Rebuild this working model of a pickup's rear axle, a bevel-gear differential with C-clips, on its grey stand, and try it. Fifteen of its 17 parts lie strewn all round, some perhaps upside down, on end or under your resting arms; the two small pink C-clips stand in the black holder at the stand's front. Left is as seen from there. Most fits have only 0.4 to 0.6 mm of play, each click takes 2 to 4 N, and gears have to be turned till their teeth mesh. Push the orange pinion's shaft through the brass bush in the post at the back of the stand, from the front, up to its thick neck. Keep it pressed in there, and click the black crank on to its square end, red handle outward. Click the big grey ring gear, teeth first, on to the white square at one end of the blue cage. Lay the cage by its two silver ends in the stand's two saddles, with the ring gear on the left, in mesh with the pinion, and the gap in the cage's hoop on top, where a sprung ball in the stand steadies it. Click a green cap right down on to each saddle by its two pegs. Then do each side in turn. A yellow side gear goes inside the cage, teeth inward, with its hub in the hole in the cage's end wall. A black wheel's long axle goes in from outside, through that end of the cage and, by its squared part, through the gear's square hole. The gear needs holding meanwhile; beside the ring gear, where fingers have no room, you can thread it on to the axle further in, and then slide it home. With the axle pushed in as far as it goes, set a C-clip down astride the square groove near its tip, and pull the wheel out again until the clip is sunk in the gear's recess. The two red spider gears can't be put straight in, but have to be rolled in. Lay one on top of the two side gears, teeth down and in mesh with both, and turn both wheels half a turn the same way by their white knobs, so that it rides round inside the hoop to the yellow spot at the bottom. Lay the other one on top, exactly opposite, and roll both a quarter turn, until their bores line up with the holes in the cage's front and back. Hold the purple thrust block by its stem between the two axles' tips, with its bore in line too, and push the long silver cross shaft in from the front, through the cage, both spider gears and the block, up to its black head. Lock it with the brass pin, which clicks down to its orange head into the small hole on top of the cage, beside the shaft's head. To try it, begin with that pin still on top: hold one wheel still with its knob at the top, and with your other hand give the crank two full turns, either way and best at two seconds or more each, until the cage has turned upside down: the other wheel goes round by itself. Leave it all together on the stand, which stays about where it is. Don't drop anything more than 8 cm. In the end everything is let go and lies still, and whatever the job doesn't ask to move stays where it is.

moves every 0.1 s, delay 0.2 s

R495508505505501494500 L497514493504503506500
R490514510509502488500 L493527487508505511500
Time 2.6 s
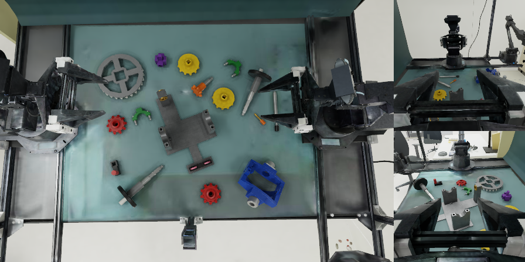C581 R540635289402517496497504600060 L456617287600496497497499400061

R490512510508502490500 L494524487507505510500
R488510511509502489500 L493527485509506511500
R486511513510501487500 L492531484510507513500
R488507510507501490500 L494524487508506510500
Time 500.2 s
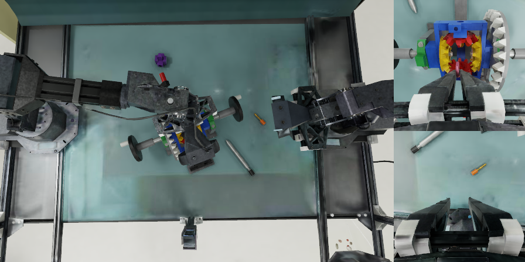C581 R565658282484598493489505599031 L496661283503600503407504463004

R481509521491500512500 L500508497
R479510519493499512500 L500508498
R476513519495495514500 L500507499
R477513520496497513500 L500506500
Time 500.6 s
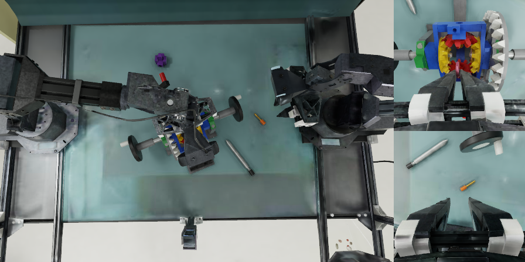C581 R558661292466592482482513597031 L496661283502600503407503463004

R475514522498497512500 L500503500
R474514519499495511500
R475514519500495511500
R483510513499498507500
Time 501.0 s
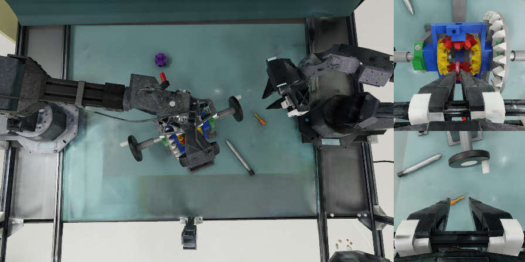C581 R550666300455587479472509595031 L496663283501600503407502463004

R485509510499499506500
R486508509500498505500
R486508510501499505500
R488507508500499504500
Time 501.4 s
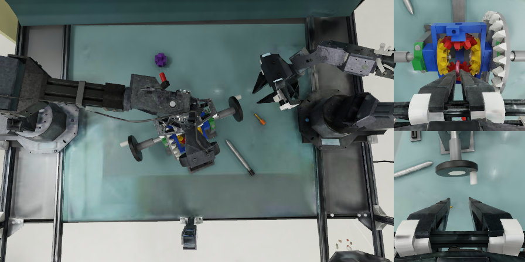C581 R546668303450584478467505594031 L496663283501600503407502463004

R489506507500499503500
R490506506500500503500
R490505506500500503500
R490504506500500503500
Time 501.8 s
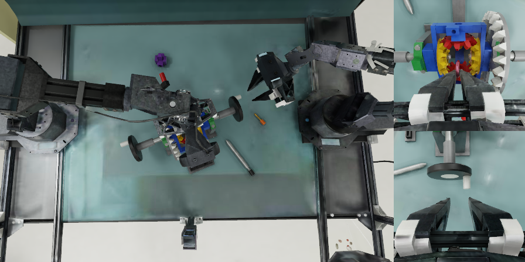C581 R544670306448582478463501593031 L496663283501600503407502463004

R491504506499500503500
R493503505
R495501503
R495500502
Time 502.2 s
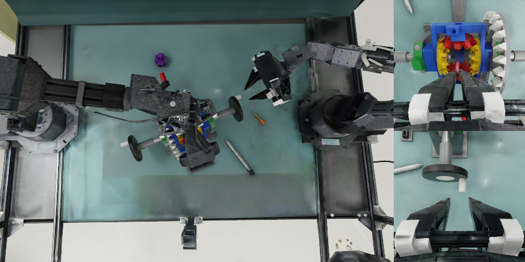C581 R542671307446581478461499592031 L496663283501600503407502463004

R496501501
R495500502
R496500501
R496500502
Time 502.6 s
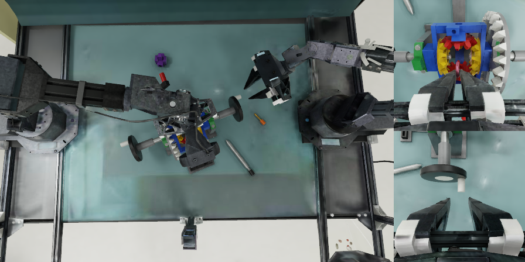C581 R542671307446581478462500592031 L496663283501600503407502463004

R497499501
R498499501
R498498501
hold
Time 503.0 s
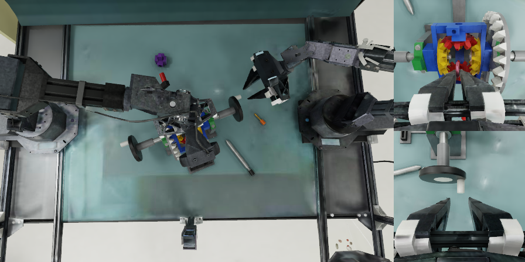C581 R541671307445581478462500593031 L496663283501600503407502463004

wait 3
R495506498
R490510496
R489511494
R490510493
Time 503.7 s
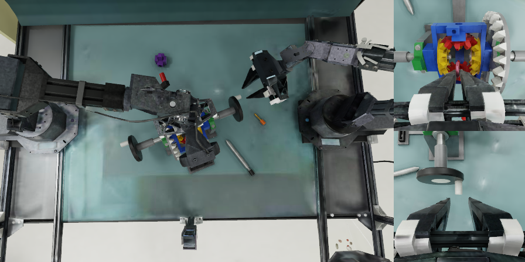C581 R539673308445581478464500593031 L496663283501600503407502463004

R492508494
R493507495
R494505496
R495505496
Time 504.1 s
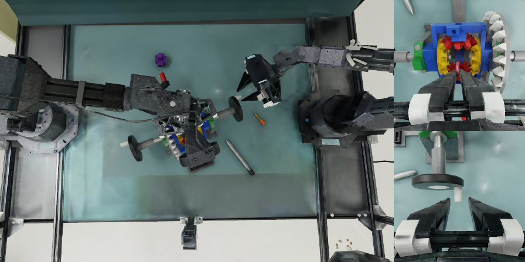C581 R537676307445581478464500593031 L496663282501600503407502463004

R495506495
R495506495
R496504496
R499502496
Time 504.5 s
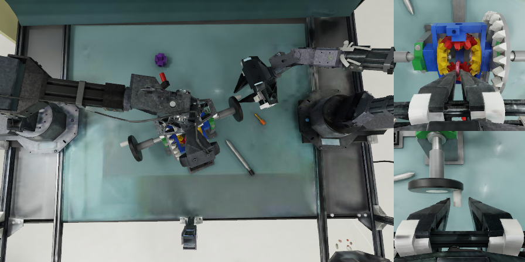C581 R535678306445580478464500593031 L496663282501600503407502463004

R500501497
R500500497
R500500497
R500500497
R500500497
R501501498
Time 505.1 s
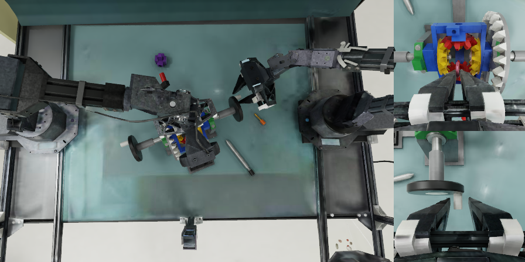C581 R534679306445580478463500593031 L496663282501600503407502463004

hold
hold
hold
R500500500500500500479
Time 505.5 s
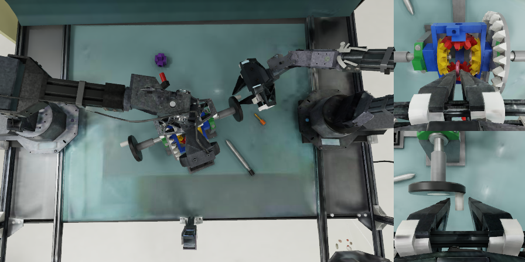C581 R534679305445580478463500593031 L496663282501600503407502463004

R501500500500500500479
R500500500500500500488
hold
hold
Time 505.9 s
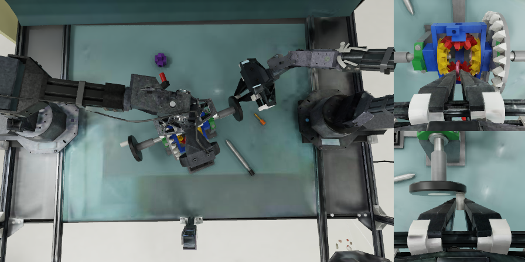C581 R534679305445580478463500593012 L496663282501600503407502463004

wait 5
R498500499
R496500498
R494500497
R492500496
R490498496
